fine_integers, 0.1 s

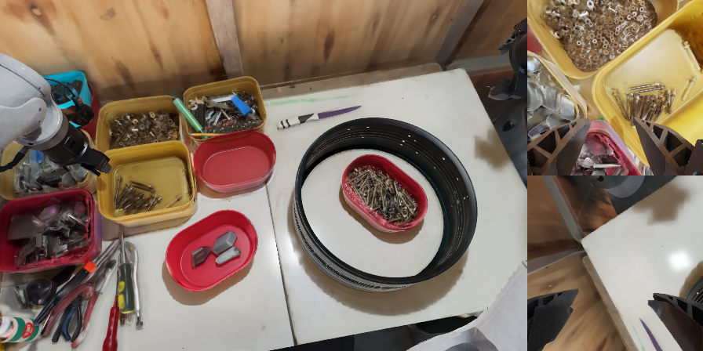R 494 -579 249, 40 -14 -91, -78 47 -42, 79. L 472 243 138, 6 -5 -100, -57 -82 1, 45. Camera 105 -49 775, 41 -7 -91, -17 -99 0
49441,-57941,24947,-14133,24405,-4790,7860,47202,24259,13776,29659,-9197,1152,4526

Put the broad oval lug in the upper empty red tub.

49449,-57926,24956,-14134,24401,-4797,7837,51818,30011,13831,30359,-7177,1446,4574
